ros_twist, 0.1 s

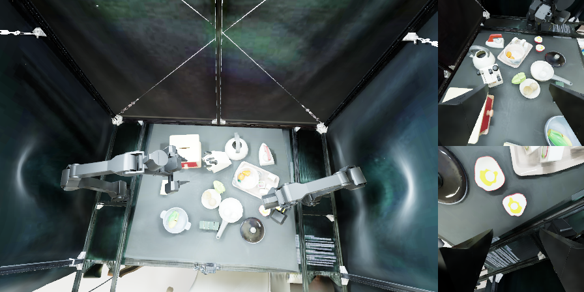R -62 -330 119, -10 -19 -98, 82 -57 3, 67. L 52 115 285, 12 -73 -67, -99 -15 -2, 86. Camera -226 -29 1226, 39 1 -92, 2 -100 0

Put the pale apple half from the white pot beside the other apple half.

finished: true
